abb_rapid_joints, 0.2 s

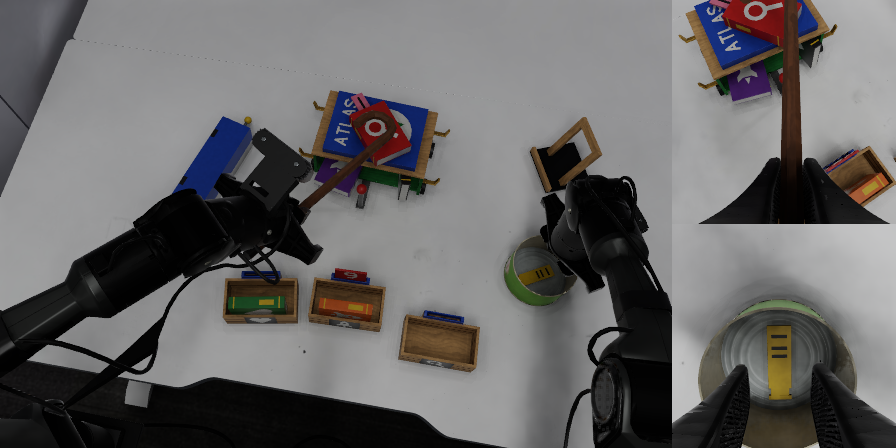R joints 4 111 -79 -11 58 70, 391 -313 93, 9 -15 -99, -87 -50 -1, 30. L joints -42 84 -74 11 48 -17, 317 68 261, 52 -29 -81, -49 -87 -1, 11. Camera 30 -37 944, 38 7 -92, 19 -98 0
T_ROB_R: MoveAbsJ [4.2,110.9,-78.8,-10.8,58.3,69.8], vmax, fine, tool0;
T_ROB_R: g_MoveTo 30.0;
T_ROB_L: MoveAbsJ [-42.2,84.1,-73.7,11.3,48.3,-16.5], vmax, fine, tool0;
T_ROB_L: g_MoveTo 11.4;

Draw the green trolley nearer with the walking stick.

T_ROB_R: g_MoveTo 29.6;
T_ROB_L: MoveAbsJ [-45.0,93.0,-83.8,19.6,51.0,-26.7], vmax, fine, tool0;
T_ROB_L: g_MoveTo 0.0;
